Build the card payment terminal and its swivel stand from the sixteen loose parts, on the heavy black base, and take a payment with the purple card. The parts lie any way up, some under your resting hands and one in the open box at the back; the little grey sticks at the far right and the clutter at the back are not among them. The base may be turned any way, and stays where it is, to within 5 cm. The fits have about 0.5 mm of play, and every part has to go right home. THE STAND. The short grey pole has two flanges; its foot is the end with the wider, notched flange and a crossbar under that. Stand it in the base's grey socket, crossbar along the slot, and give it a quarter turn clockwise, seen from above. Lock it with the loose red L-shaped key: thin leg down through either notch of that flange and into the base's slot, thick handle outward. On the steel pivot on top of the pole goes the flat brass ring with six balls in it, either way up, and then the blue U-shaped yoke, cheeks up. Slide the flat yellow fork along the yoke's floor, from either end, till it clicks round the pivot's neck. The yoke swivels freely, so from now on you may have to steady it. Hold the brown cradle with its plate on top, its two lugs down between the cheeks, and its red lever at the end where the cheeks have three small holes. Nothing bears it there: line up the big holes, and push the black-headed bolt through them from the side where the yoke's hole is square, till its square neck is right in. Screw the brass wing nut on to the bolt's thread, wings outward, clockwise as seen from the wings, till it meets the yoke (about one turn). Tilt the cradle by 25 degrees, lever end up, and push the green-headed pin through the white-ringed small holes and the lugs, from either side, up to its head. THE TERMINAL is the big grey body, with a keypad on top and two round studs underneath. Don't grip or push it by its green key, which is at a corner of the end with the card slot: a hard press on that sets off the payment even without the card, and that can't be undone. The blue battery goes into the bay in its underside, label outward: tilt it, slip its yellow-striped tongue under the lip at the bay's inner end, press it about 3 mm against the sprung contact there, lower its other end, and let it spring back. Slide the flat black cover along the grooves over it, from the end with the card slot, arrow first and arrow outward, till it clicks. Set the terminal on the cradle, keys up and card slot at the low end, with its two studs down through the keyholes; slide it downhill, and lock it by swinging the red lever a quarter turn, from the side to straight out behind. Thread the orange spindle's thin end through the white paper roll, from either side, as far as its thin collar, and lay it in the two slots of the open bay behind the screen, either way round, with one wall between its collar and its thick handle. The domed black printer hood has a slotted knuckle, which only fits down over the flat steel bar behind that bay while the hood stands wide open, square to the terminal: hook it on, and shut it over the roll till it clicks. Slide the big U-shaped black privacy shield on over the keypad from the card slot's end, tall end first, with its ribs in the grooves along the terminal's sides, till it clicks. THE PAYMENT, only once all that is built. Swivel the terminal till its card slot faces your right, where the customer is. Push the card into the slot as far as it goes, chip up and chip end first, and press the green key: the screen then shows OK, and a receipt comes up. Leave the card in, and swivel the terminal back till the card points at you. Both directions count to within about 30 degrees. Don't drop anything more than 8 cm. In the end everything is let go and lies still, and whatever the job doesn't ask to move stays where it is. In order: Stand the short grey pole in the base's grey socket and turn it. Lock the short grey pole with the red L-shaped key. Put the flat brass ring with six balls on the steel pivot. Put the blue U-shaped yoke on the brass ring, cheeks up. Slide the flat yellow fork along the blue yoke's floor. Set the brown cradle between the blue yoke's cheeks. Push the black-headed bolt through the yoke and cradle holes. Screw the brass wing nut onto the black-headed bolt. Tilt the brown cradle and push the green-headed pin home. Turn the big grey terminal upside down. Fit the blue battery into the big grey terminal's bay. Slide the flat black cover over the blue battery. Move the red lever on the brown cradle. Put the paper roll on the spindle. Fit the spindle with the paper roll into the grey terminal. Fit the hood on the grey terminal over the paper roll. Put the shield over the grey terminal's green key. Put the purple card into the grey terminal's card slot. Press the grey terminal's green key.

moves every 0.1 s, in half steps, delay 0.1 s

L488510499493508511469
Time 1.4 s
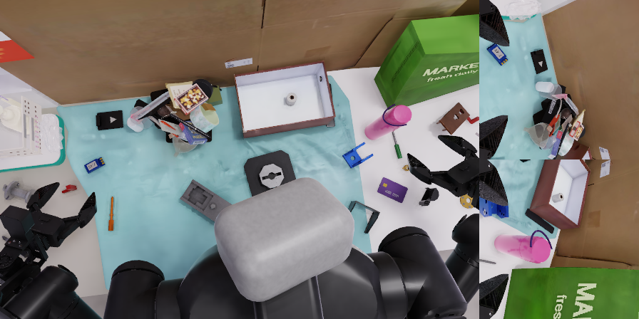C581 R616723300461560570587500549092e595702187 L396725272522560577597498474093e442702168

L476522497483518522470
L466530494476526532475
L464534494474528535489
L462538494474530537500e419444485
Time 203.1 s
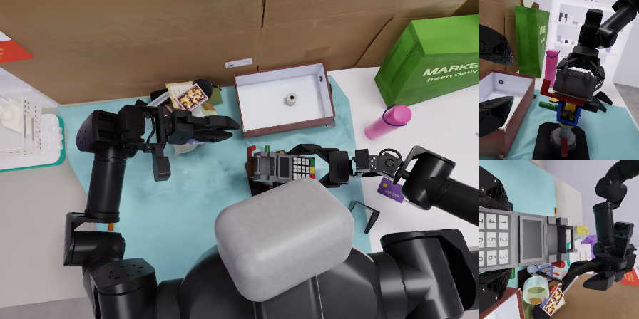C581 R527732282405532502502501600072e643663235 L498717305591542505460589479044e420704232

hold
hold
L502500496486496500479
L505498493471494503479
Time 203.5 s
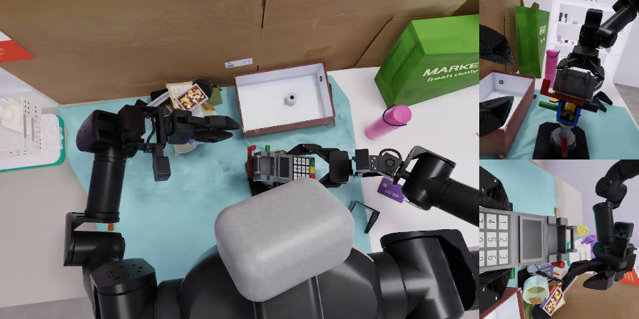C581 R527732282405532502502501600072e643663235 L498717305591542505460589477042e419704232

L508502485461494508484
L510502483457494509494
L508502483454494511500
L508502485454494515500
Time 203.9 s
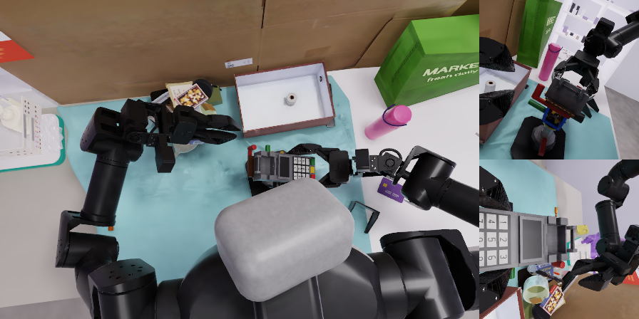C581 R527732282405532502502501600072e643664235 L499717303589546497459577451024e416702231

L508500487456496517500
L508498487456498517500
L507498489458496519500
L507496491457496521500
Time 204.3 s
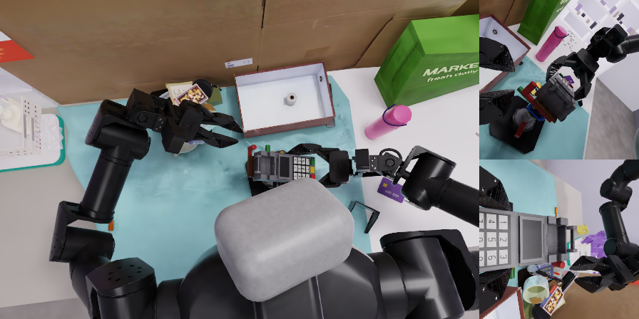C581 R527732282405532502502501600072e643664235 L500717301583553484454550427024e415700235

L507496491457498521500
L507494491459498522500e488464551
L509496491459496523500e486456555
L501500492461496528500
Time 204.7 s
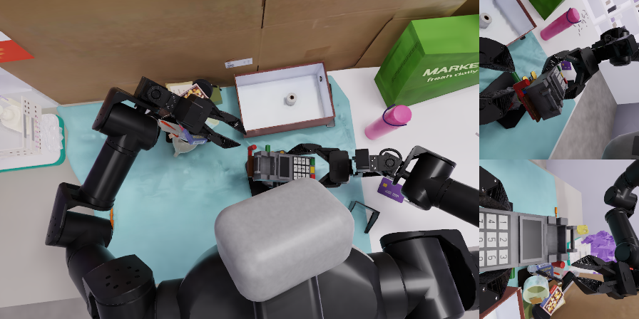C581 R527732282405532502502501600072e643664235 L502717299576557468451518415024e415695243

L503500492463496522500
L507498495468496518500
L504500496483498512500e497472530
Le488478515
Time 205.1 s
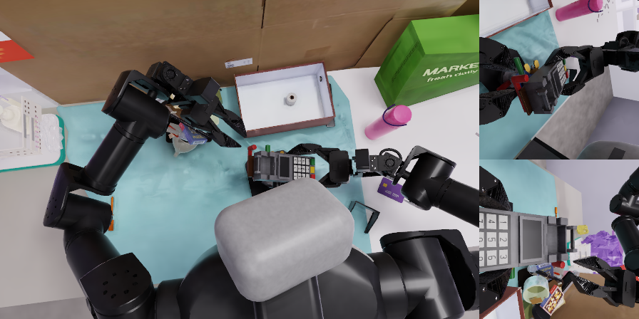C581 R527732282405532502502501600072e643664235 L503716297568559456453490413024e416690252

L494502501
hold
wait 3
L513512493
L530522485
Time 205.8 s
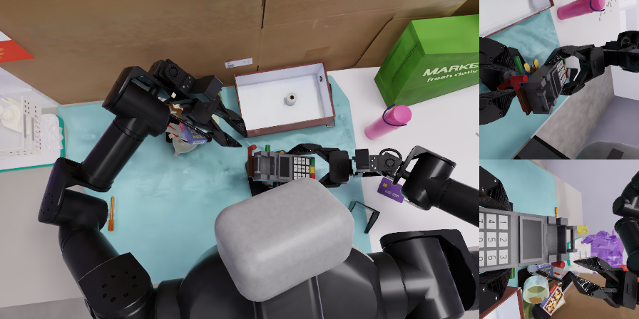C581 R527732282405532502502501600072e643664235 L503717297567559456453488413024e415688253

L537528478498502500492
L537526476498502500492e500496504
L510510485500500500493e482482502
L479494490
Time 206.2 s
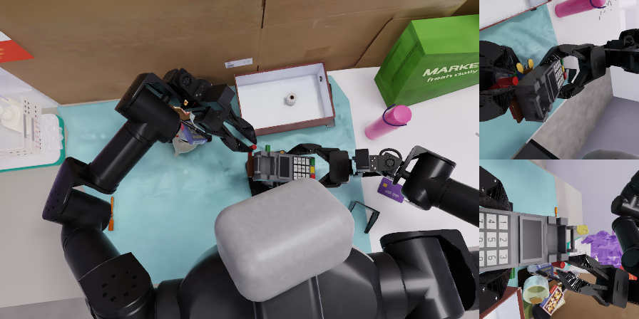C581 R527732282405532502502501600072e643664235 L509721294568559455453488413018e415689253

L470488495
L475488491
L478488485
L478488481e471476491
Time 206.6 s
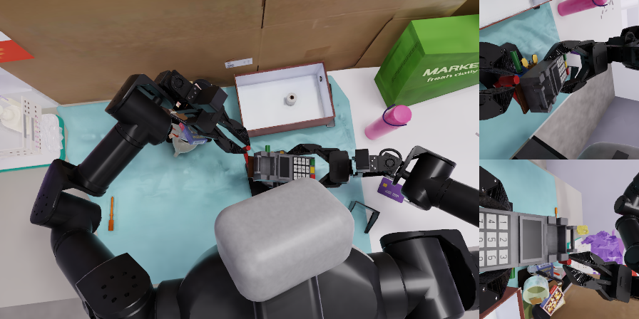C581 R527732282405532502502501600072e643664235 L504719293567560456453488412016e411686251

L480490478e469474488
L480494478
L485494476
L487494474
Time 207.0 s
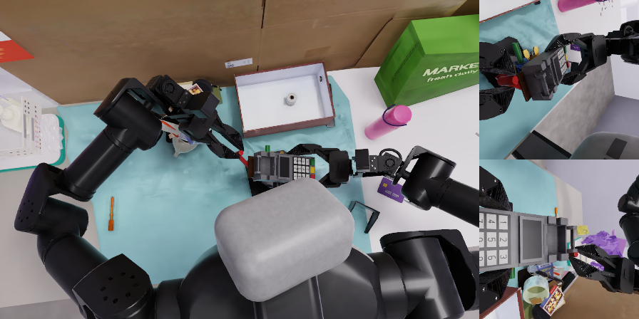C581 R527732282405532502502501600072e643664235 L500718289567560456453488413016e406682248

L491494475
L493496473
L495498469
L498500466e480484482
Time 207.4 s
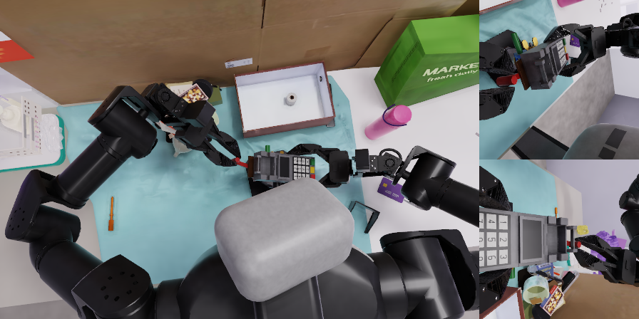C581 R527732282405532502502501600072e643664235 L498717284567560456453488413016e402681245

L499500478e485486490
L497500490
L498500496
L498500496
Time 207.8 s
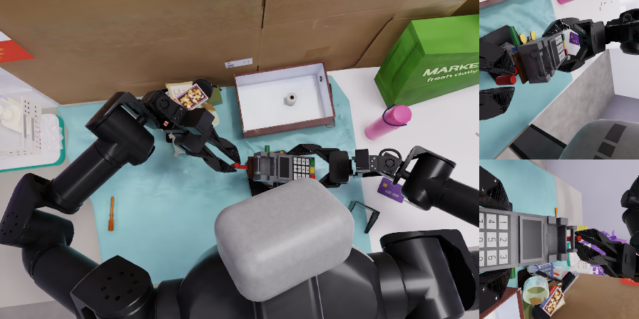C581 R527732282405532502502501600072e643664235 L498717281567560456453488412016e400680243

L498500496
L498500496
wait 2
R502502502500500500520 L498500496498502500512
R502502502500500500520 L498500496498502500512
R502500500500500500518 L500500498500500500509
R496494498500498502509
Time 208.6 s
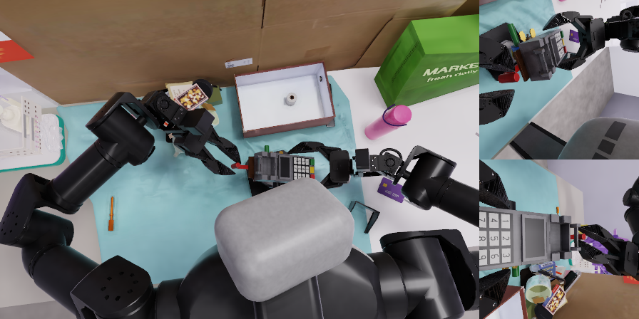C581 R528733282406533502503501600085e643664235 L498717280567559455453488413025e400679243

R496494498
R496496498
hold
hold
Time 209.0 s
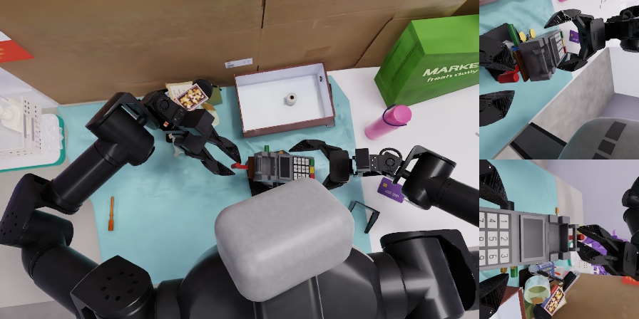C581 R528732282405532502502501600091e643662236 L498717280567559455453488413027e399679242

R532486498 L474482513500496502500
R565476497 L449464524500494502500
R596482519499508494500 L422482509499474510500
R605482534497514492500 L413508484494458517500
R574502573493526487460 L406530461492452521500
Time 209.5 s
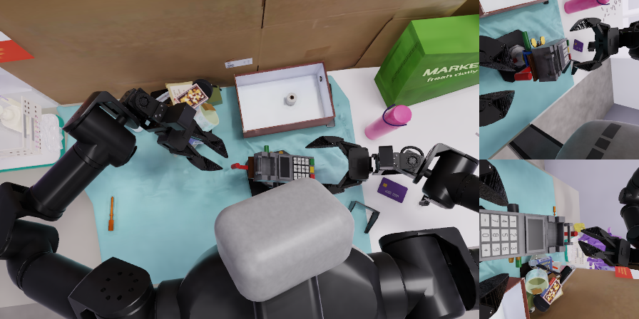C581 R540726285405531505505500600091e645650240 L488713282570561463465485408027e394672236

R540522607490538483460 L410534458494452521500
R514526620490542485462 L409540453491452523500
R506526623489542487479 L409542453489452523500
R497538618483542486493 L409546453490452521500
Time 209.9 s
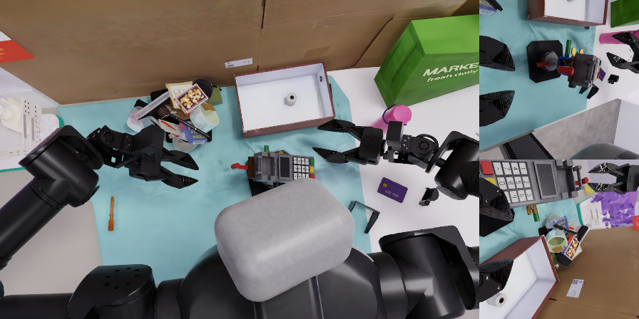C581 R549731306414543527532506594052e644645243 L471719276570570486502478402027e383650216

R488544619482540484500 L407550451490452521500
R476544606482532482500 L407552447490452521500e523366460
R474518569491518489500 L444532463492472513500e518420484
R470528571490516483500e446606536 L444534459490472513500
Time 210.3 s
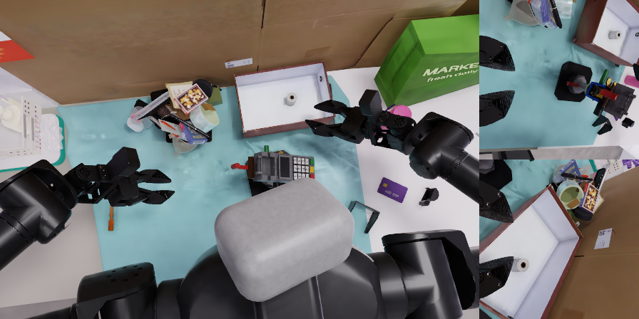C581 R548743326429559539556513582049e640666240 L454728268562578504536476410027e384624204

R478570568480514463500e421612572 L434542464492460515500
R468572573481508458500 L413554450488452519500
R474550566491500459500 L415552450490450519500
R488548549494496461500 L415554450490450519500
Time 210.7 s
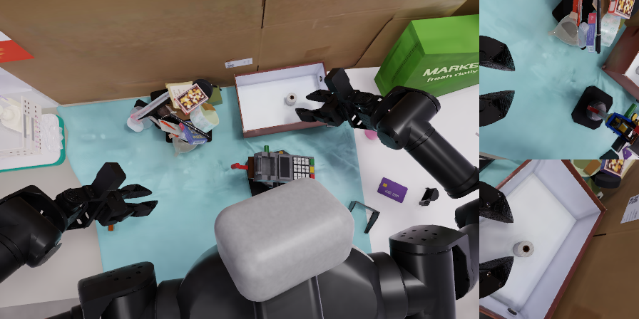C581 R545757337451580535565507576048e627684253 L440736262550585517563478425027e388614201

R495528526497498477500 L417556448490450517500
R495508509499500494500 L415558450490450517500
R504504500 L413562450490450519500
R504504498 L415562452490452519500
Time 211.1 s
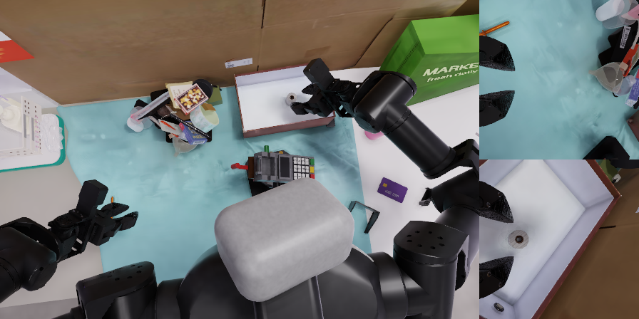C581 R543761342461586533564500576048e618687263 L422747254530592527588485454027e389612198

R502504498 L419566450490452517500
R502504498 L417570452492450517500
R502504498 L429566456492456515500
L438560459492464513500
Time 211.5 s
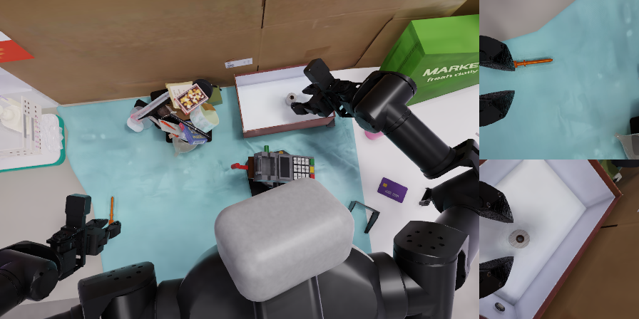C581 R544761342461586533565500576048e618687263 L405760246507596528599496488027e387618198

L468534478495480506500
L491514489498494502500
hold
hold
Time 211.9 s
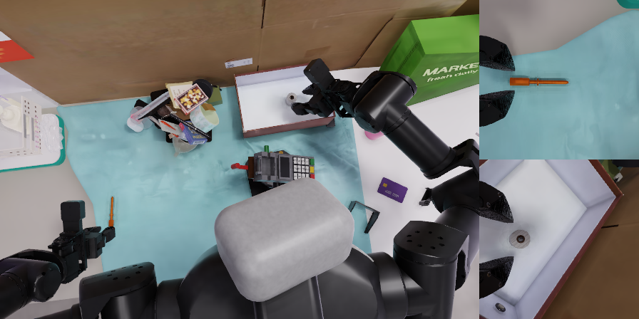C581 R544762342461586533565500576048e618687263 L399766242500597526600500500027e386622198

hold
hold
R494512503 L502514500
R489524509 L502528504
R485530510500498500500 L502534504
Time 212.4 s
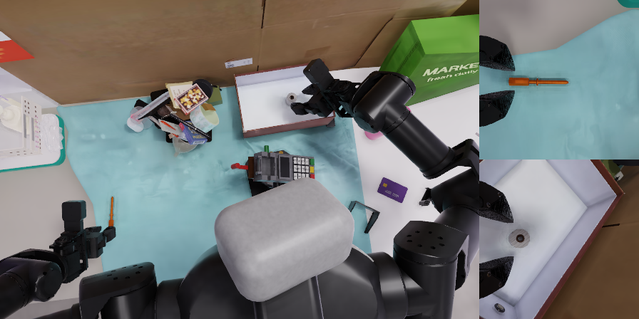C581 R543763342461586533565500576048e617688263 L399768242500596526600500500027e385624199

R485528510 L501534506
R485528510 L502536504
R485530510500498500500 L502536504
R491518507500498500460 L500522502500498500472
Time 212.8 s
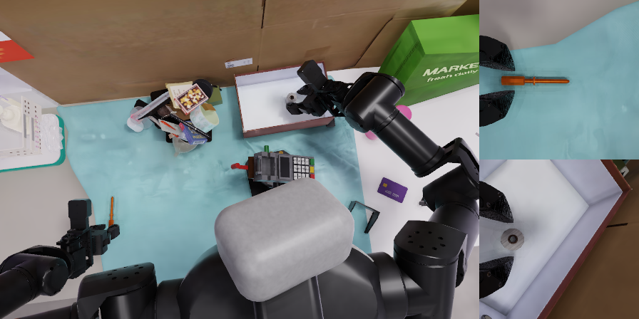C581 R540769345461586532564500577048e614690264 L399775244500596526600500500027e384631200

R496506502500498498460 L500508500500498500472
R498498504500500500460 L498500500500500500481
R498498502500500500469 L498500500500500500487
R500498502500500500469 L498500500500500500487
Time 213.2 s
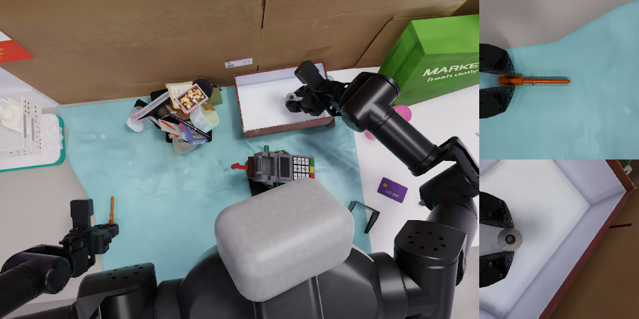C581 R540771345461586532563500577031e613690265 L399776244500596526600500501013e383633201

R498496502500500500469 L498500500500500500487
hold
hold
hold
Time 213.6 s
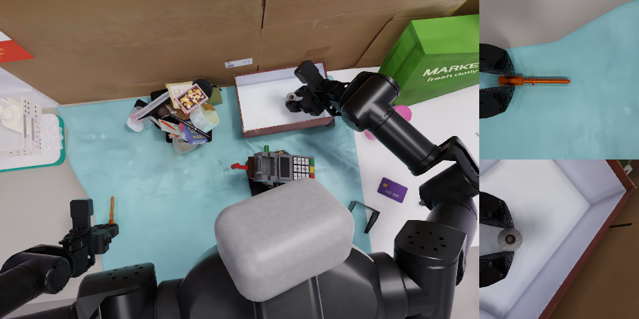C581 R540771345461587532563500577031e613690265 L399776244500596527600500501013e383633201

hold
R500464500
R500430500
R499388510
R499372508
R491370505504498504490
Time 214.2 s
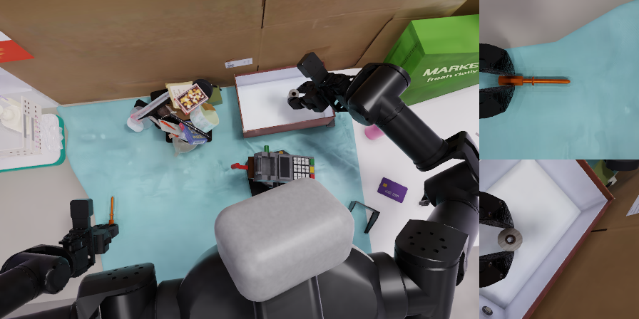C581 R540756344461587530563501577031e614687267 L399776244500596527600500501013e383633201

R486380498503498508490
R479420488501496512490
R470452480498494518490
R462472461493492523490
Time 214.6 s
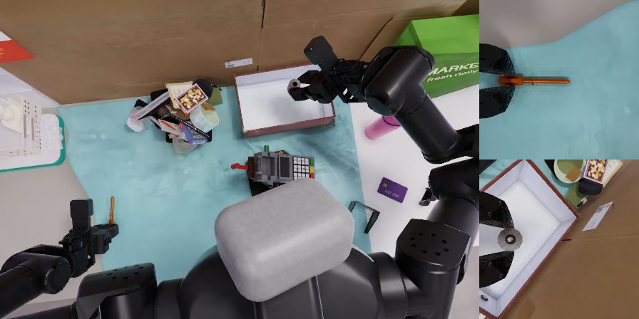C581 R536736342455584529561505579031e616683269 L399776244500596527600500501013e383633201

R457472453493492525490e531490477
R461474455493492523490e529486479
R472482465494494517490
R461480455494492521490 L502466500
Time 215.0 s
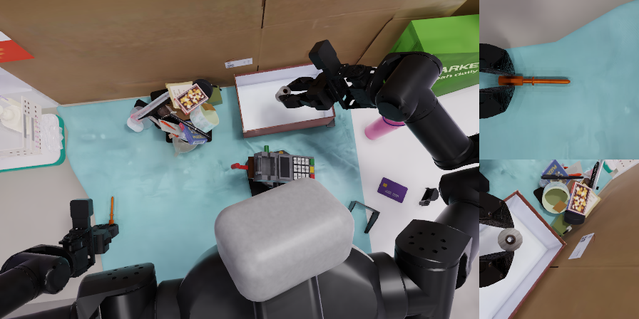C581 R528730334440576523554519582031e620682266 L399776244500596527600500501013e383632201

R453472450493490527490 L504430502500502498490
R459476453491492525490 L531408528503520490490
R468482462494494519490 L557404551504536486490
R462478459494492521490 L573406565506544485490
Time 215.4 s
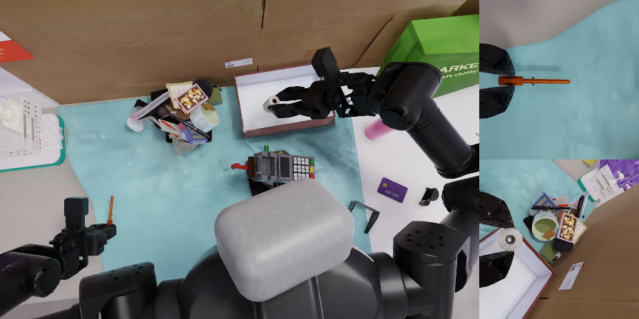C581 R519725325426566515545531584031e622684261 L404764245507596525600495492013e386622199

R455474453493490525490 L575408569506548483490
R457476455493492525490 L575414563504550482490
R461478457491492523490 L573416563506552485490
R461476457491492523490 L574420557504554486490e506480521
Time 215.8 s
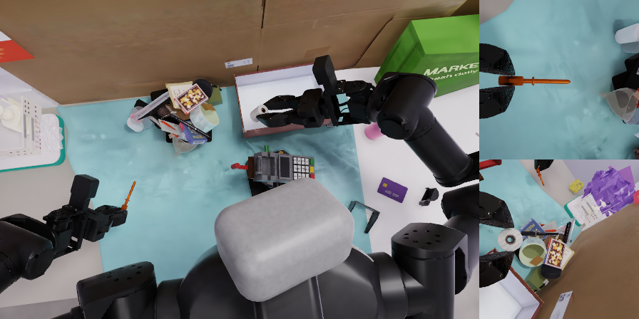C581 R510719317415553508534542584031e622687257 L419747256528594521590482459013e389614199

R459474457493492523490 L572422553501554488490e501490526
R457476453493490525490 L573426547501552488490
R457474453493490525490 L577428547502552486490
R461478455491492523490 L583432546500552482490
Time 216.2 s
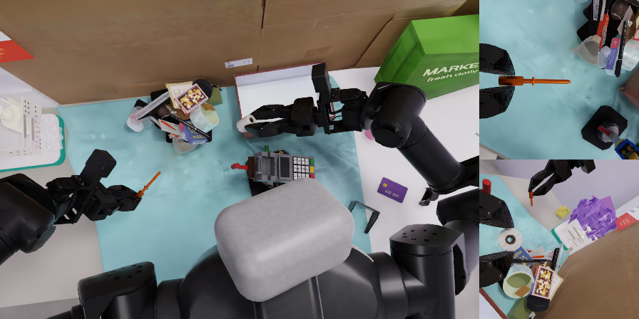C581 R502713308407537500520550584031e621690254 L434732264543590507567474430013e388614204

R461480455492492521490 L585432550501550478490
R455478453491490523490 L591438549502540468490
R450472446491490527490e467540472 L597444549503530458490
R446470442490490531490e461544467 L580466539505512456490
